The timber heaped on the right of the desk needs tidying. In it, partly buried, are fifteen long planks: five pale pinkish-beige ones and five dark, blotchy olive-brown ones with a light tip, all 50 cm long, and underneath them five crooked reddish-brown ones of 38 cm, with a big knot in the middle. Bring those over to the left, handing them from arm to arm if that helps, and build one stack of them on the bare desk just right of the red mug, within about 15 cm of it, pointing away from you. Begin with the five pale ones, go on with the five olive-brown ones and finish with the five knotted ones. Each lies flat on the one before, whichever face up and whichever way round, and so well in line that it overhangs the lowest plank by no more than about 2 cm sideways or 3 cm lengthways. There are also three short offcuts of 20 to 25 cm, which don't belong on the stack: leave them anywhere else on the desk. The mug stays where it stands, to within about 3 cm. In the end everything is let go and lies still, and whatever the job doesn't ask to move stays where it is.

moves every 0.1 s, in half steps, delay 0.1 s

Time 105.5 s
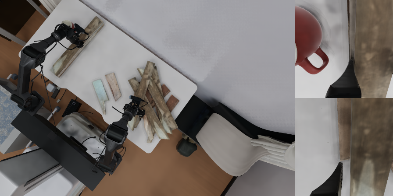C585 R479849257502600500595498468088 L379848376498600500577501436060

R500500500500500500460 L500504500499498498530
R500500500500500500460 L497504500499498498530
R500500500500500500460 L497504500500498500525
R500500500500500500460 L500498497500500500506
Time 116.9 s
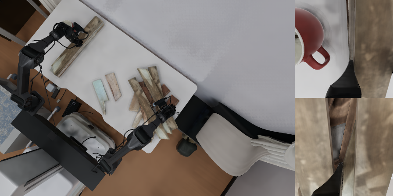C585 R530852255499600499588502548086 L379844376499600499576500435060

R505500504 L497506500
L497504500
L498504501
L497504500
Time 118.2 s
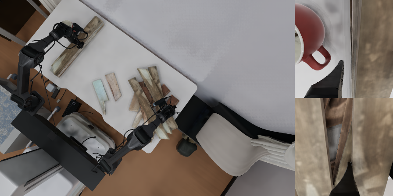C585 R531852256500600500588500548060 L378846376499600499577500437089

L503484500
L501478502
R499498498 L507460492
R499496498 L512444486
R499480498 L525442464500496500500
R499464498 L539448446498494501500
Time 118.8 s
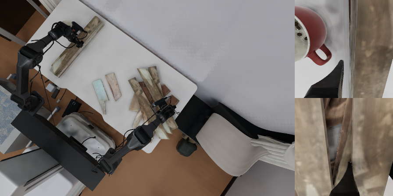C585 R531852256500600500588500548060 L379839376500600500578500437089

R486442501498504501490 L552466426498492501500
R475422506498506501490 L557480417498490501500
R441428514501514502490 L558488414498490501500
R410442520500520500490 L560490417500490500500
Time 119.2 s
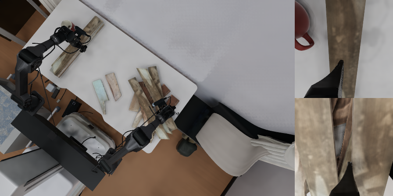C585 R527845255499600500589501545060 L388835362498600498581500442089

R375464527500526500490 L561488422502490499500
R362478533502530499490 L562488423503490498500
R358482537505532496490 L561488422502490499500
R358484537505534496490 L561488422502488499500
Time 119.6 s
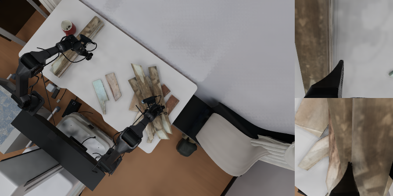C585 R503842257497600497595504531060 L397834349498600498585500447089

R359484539506534495490 L561488422502488499500
R359482539506534495490 L561488422502488499500
R359482539506534495490 L560488420502490499500
R359484539505534496490 L560488420502490499500
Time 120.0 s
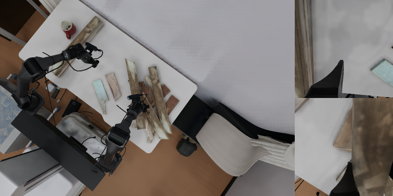C585 R479841261498600497599503513060 L407833336499600498588500453089

R359484539506534498490 L559488418502490499500
R356484538506534498490 L560486420502490499500
R355484537506536498490 L563486420502490499500
R353484538508536497490 L563486420501490502500
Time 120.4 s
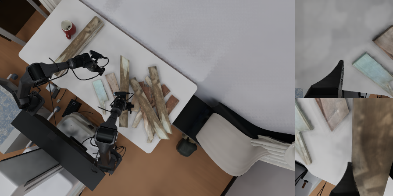C585 R454841264498600496600501495060 L418832322501600499591499458089

R353482538506534498490 L559492418500488503500
R353482541506534498490 L553496418500488503500
R367482540506530498490 L545504426500490503500
R384486532504528499490 L539508436500492503500
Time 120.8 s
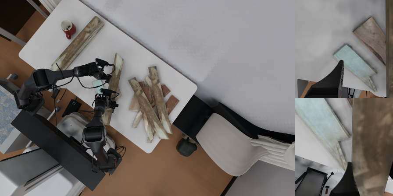C585 R430840269499600498597500477060 L428830309501600499593498464089

R422488523502520499490 L526522458501494504500
R452490519502512499490 L515530474
R479490516503506498490 L506538488
R491490514 L502538496
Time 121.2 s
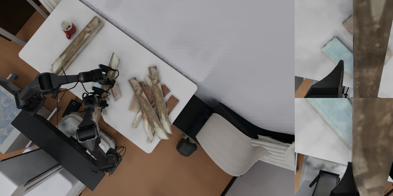C585 R420840270500600498595500469060 L431834303499600498594500467089

R495488514 L503530500
R496490515 L504522502
R496490515 L503514500
R497490512 L503510500
